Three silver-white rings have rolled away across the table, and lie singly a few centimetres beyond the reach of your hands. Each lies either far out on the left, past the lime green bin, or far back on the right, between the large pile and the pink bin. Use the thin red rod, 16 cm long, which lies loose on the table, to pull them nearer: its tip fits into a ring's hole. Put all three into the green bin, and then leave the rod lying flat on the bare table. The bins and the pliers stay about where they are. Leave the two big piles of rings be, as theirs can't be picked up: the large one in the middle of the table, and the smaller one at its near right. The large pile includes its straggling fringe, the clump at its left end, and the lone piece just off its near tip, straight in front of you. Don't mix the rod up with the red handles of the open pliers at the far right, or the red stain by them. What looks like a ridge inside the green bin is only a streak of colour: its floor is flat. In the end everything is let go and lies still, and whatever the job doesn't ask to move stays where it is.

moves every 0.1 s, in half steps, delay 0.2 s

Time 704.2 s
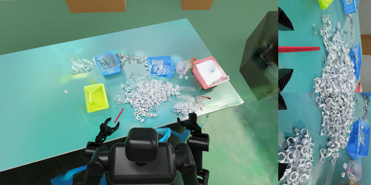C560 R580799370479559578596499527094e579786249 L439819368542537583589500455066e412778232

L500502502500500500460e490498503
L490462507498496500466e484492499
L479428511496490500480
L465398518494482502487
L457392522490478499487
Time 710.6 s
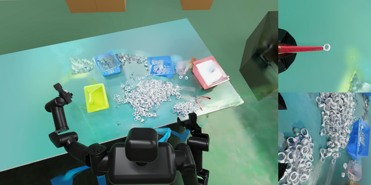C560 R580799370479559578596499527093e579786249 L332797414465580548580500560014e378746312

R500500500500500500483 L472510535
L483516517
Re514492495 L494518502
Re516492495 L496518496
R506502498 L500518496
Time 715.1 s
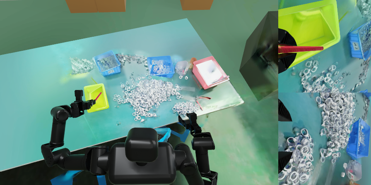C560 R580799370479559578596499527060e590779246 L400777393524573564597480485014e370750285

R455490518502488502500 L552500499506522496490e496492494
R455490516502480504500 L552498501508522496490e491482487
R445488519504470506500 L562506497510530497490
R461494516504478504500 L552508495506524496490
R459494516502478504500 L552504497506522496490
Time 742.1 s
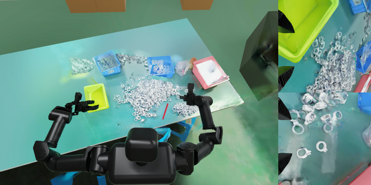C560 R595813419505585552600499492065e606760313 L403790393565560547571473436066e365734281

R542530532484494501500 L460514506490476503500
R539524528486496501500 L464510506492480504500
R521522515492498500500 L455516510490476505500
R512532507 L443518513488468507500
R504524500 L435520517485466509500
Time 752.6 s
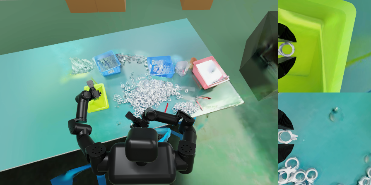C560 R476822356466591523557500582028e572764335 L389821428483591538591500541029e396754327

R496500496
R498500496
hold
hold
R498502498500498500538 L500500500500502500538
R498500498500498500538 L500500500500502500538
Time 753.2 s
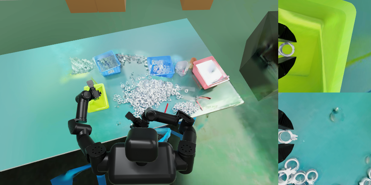C560 R476822356466591523556500583028e572764335 L389821428483591538591500541029e396754327

R500500498500500500534 L498500498498500500533
R500500500500500500517 L498500498498500500516
L502500500500500500505
hold
hold
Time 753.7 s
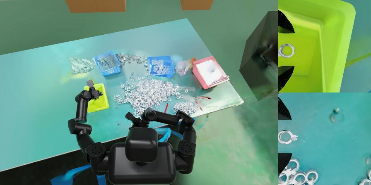C560 R476822356466591523556500583065e572764335 L389821428483591538591500541065e396754328

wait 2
R515468511502504500500 L500462500500502500500
R533436522502510500500 L500424500
R544436538504514502500 L508416496502504500500
R550454541504514502500 L523432487
R554464539502516500500 L527444479502504500500
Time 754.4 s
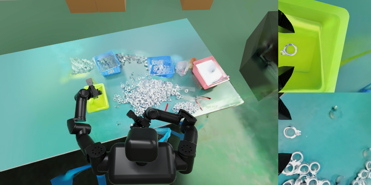C560 R479817357467591523558500581065e575762336 L390815427484592537592500540066e395752328

R533474528502510500500 L517466485
R536484530502510500500 L525486475500504500500
R550490535502512502500 L544494462
R560488543502516502500 L552496457500504500500
R539492526502510500500 L534498472e477506473
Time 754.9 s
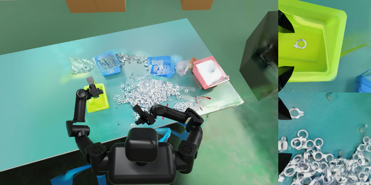C560 R490809365469591528567500574065e584757335 L396802422485591538593500538066e393754325

R539496526502510500500 L532500472502504500500e471498472
R550500533500512500500 L540498460
R562500543500514500500 L557504453498506502500
R541500528502510500500 L538506468e481496481
R543500528502510500500 L534502472e475486481
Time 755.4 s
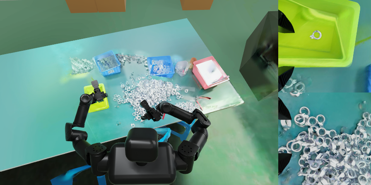C560 R504808375472590533575499566065e593754331 L408801412486591539594499535066e388759317

R552500533500512502500 L540498462502502502500
R566498544502516500500 L558502455500506500500
R543500528502510500500 L538504466
R541500528500510500500 L534502468500504502500
R552500535500512500500 L544502460e479478489
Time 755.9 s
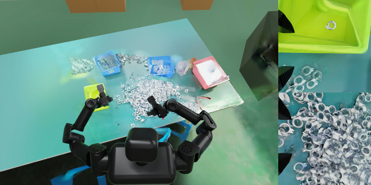C560 R516807383475590537581499558065e600752327 L419801404487591539594499533066e385759312

R564500543502514500500 L557502453500506502500
R541500528502510500500 L536500470
R543500526500510500500 L536500470
R552500535500512502500 L544500462500502500500e486472501
R568498546502516500500 L556500455500506500500
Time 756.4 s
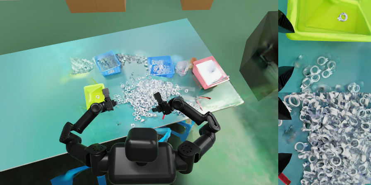C560 R528808391479589540587499550065e604749324 L430802395488591539595499530066e381755310

R543500528500510500500 L536500470
R543500526500510500500 L536500470
R552498535502512500500 L542498462500502502500e493466516
R566496544502516500500 L555498453500506502500
R542498530502510500500 L536498470
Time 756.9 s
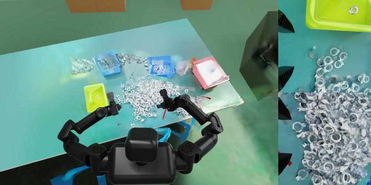C560 R539808399481589541591499542065e607748322 L440802387489591539596499530066e380751311

R544498530502510500500e500504498 L536500470500506500500
R552498535500512500500 L546500462
R562500541500516500500 L556500455
R539498528502510502500 L536498472502504502500
R541496528502510502500 L534506472502506502500
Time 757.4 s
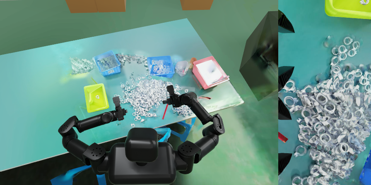C560 R555808409487589545595498531065e608746321 L453802376490591539596499527066e381744317

R554498537502514500500 L542516464
R566498544502516500500 L552520455498506500500
R541498528500510500500 L534512470
R541496528500510500500 L529520474500504502500e526488531
R550498537502512500500 L538532470e538492538
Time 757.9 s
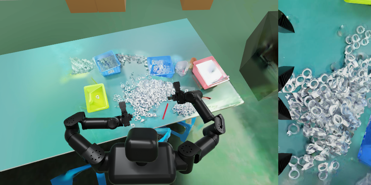C560 R567808417491588547598499521065e608745322 L463805367491591539597499523066e386740326

R564498541502514500500 L544538462500506502500
R539498528500510502500 L527526473
R541498528500510500500 L523528477
R550502535502512500500 L527534477500502500500e537500526
R562502539502516500500 L529540474e543504528
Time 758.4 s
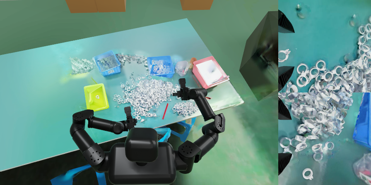C560 R578807425495588548599499512065e607743324 L471811361492591540598500521066e394740332

R541500526500510502500 L515526485502504500500
R539506528500510502500 L506522492
R550516535502514500500e477504521 L502524496e519488515
R558520537502516500500e473504525 L502526496e525482519
R535514524500510502500 L498516502
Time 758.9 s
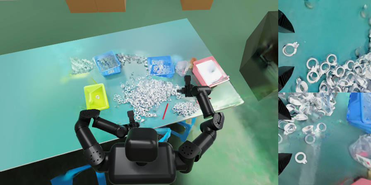C560 R590808433499587549600500503065e604741328 L477818357493591541598499519066e401741337

R529518520500510502500 L496508500
R527524521502510500500 Le517476515
R529528516500508500500 Le521466519
R521520513500506500500 L500496502
R519514513500508500500
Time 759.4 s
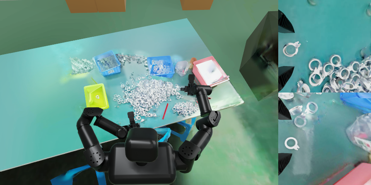C560 R601814440504587550600500492065e598742333 L477822356493591540598499519066e405737340

R510510509
R506510504 Le523466517
R504512502 Le529460520
R502512502 L498496504
R502512500 L496502502
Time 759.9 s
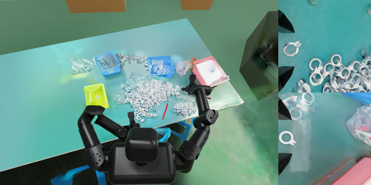C560 R604818442506587550599500488065e594742336 L477822356493591540598499519066e408733343

R502514500
R502514500 Le529464516
R502512500 Le531462516
R502506500 L498496504
hold
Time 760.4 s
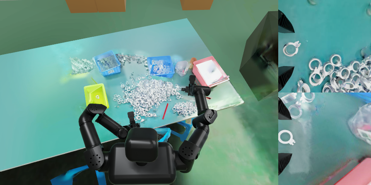C560 R604821442506587550599500488065e593742337 L477822356493591540598499519066e411729344

hold
hold
hold
hold
hold
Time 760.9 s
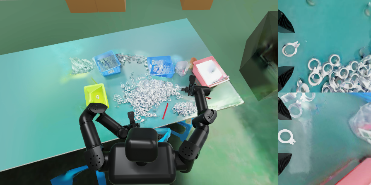C560 R605821442506587550599500488065e593742337 L477822356493591541598499519066e412727345

hold
hold
R500506500502502500460 L500506506500500500460
R498512500502502500460 L497510512500500500460
R500510498500500500460 L497508510500500502460
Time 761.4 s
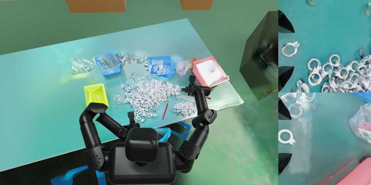C560 R604821443506586550599500488062e593742337 L477822356493591541598499519062e413726345

R500502500498500500460 L498504504500498502461e506496502
R482470491498494500472 L483472511500500500472
R467438482500490500472 L469440522500500500473
R445422475502484500472 L450420541500500500473
R426426466500478500490 L439420551
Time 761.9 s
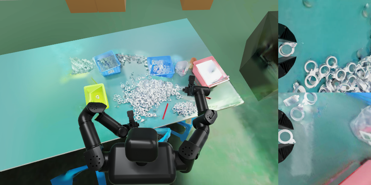C560 R602819441505587549599500489028e594743335 L474820359492591540598500519028e410723344

R426448466498480498490 L441432553
R436464469500484498490 L450446545
R438476467500484500490 L452454541
R465484480500490500490 L466470530
R461492480498492500490 L462480532
